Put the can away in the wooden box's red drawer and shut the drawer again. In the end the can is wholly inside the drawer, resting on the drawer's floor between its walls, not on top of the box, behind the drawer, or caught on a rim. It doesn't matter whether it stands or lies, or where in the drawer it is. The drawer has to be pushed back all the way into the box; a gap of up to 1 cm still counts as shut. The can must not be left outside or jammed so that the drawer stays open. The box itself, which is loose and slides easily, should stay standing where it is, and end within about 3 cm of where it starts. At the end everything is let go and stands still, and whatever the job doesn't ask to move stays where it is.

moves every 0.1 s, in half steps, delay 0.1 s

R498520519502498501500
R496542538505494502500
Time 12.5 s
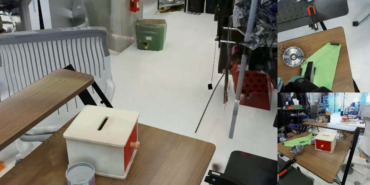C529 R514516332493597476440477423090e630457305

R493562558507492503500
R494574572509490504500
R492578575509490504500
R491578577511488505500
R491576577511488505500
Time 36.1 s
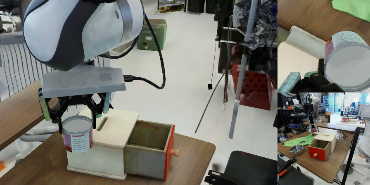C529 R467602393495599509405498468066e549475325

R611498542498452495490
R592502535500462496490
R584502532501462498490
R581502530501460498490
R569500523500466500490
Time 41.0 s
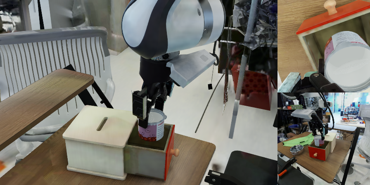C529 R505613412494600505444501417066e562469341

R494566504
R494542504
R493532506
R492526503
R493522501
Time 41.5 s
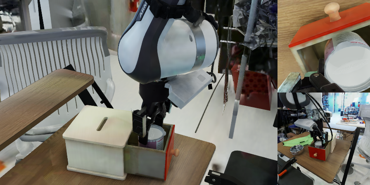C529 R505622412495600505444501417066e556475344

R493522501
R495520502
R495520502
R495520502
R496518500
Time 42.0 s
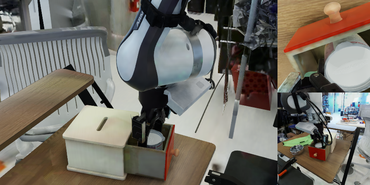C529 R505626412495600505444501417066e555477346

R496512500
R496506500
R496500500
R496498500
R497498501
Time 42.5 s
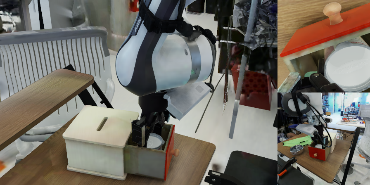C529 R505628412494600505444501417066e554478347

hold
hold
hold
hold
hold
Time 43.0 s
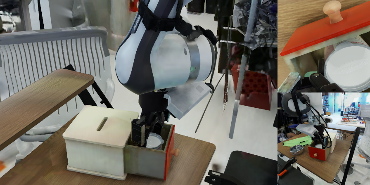C529 R504628413493600504444500417066e554478347

R500498500500500500514
R500498500500500500507
R500498500500500500507
hold
hold
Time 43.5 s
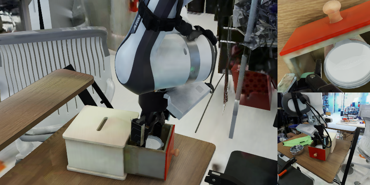C529 R504628413493600504444500417072e555477347

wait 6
R503470499502498501500
R503442499502496501500
R520412494505482509500
R542392484507468514500
R577412471508464517500
R601440463507464519500
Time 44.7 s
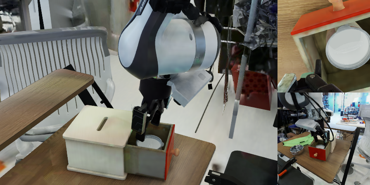C529 R504619414488599507451500413072e560473346

R610468458505466518500
R605500458508470517500
R577508467508478512500
R564518470508480512500
R544516476507484510500
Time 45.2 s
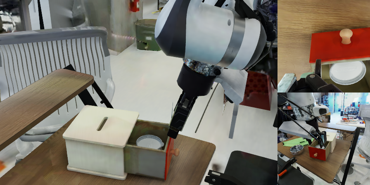C529 R521615410475596507468498405072e575465347

R542518480507484510500
R532536488506488511500
R522540490505492509500
R515558496504496511500
R504556502503496508500
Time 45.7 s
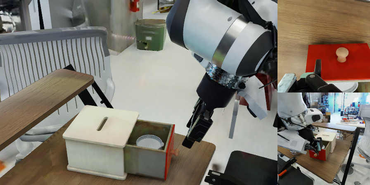C529 R527619406466594508475499403072e579466353

R498560505503498508500
R483562512503498508500
R469564514503498508500
R454550519502498505500
R446538522
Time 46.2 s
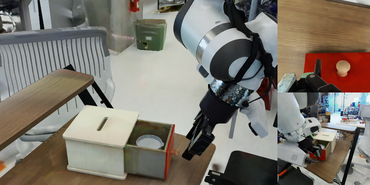C529 R526628406460591510476500403072e578472361

R433526522
R424518522
R415514523
R410514525
R428514518
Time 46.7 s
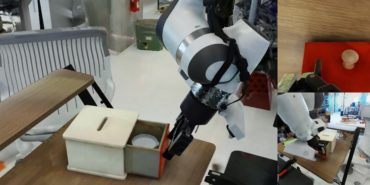C529 R514629410458590510477500403072e574476365

R433516518
R442518515
R446518517
R452516513
R457516511
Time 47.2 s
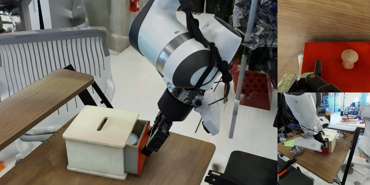C529 R502629413458590509477499403072e569480366

R466516511
R473516510
R477514512
R480514511
R478514510
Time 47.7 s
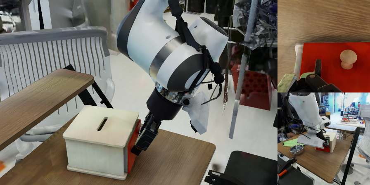C529 R497629414458590509477499403072e566482366

R479514508
R484514506
R489514506
R494514504
R496514505
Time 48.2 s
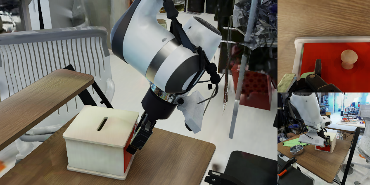C529 R494629415459590510477500403072e565483365

R497514503
R497514503
R496512500
R496510500
R497504501
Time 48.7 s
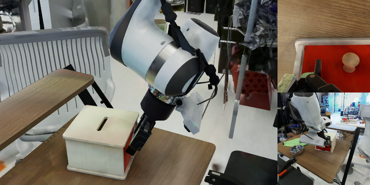C529 R494631415460591510476500403072e563483365

hold
R498498504
R499496502
R499496502
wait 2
R530480492
R558460483
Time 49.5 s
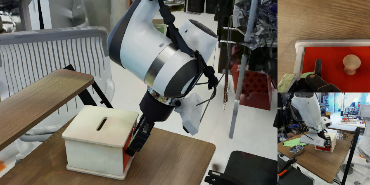C529 R494631415460591510476500403072e563483365

R566434482499500493518
R562420475496498489518
R554394468494498484515
R544406456491498485505
R544388447489500480500
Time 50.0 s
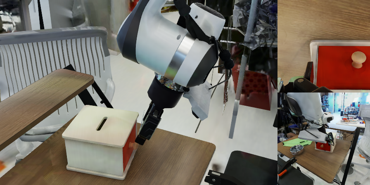C529 R500622418465593511476503403090e566476358

R541416448490500484500
R552400453488502477500
R549430456488502483500
R545454464490502489500
R537478466490502493500
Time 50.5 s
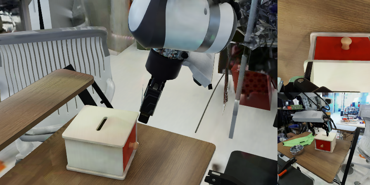C529 R502606415475596510476503403090e569466344

R534498469491500496500
R530506474491500496500
R527506475493500497500
R520500481495500498500
R513494486
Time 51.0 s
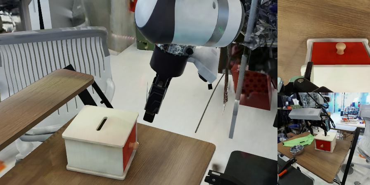C529 R506605412477597507476501403090e572464342

R504492491
R500494496
hold
hold
R499504502
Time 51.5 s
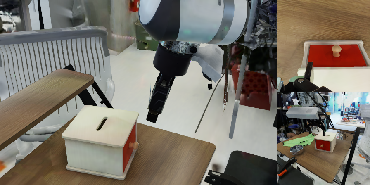C529 R507604410477597506476500403090e573463341

R498504504
R498504504
R498504504
R498504504
R498504504
R498504504
R498504504
R498504504
R498504504
R498502504
R498500504
R498500505
R498498505
R498500504
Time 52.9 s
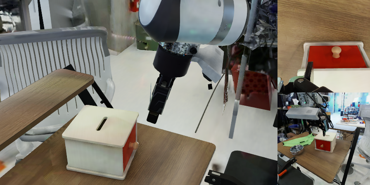C529 R507604410477597506476500403090e573463341

hold
hold
hold
hold
hold
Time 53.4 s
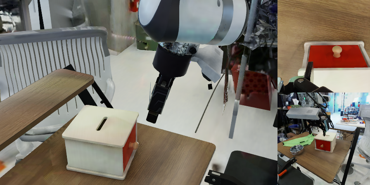C529 R507604411477597506476500403090e573463341

hold
hold
hold
hold
hold
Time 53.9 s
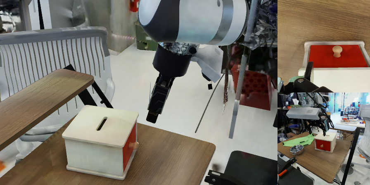C529 R507604411477597506476500403090e573463341

hold
hold
hold
hold
hold
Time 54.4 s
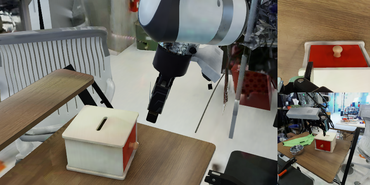C529 R507604411477597506476500403090e573463341

done
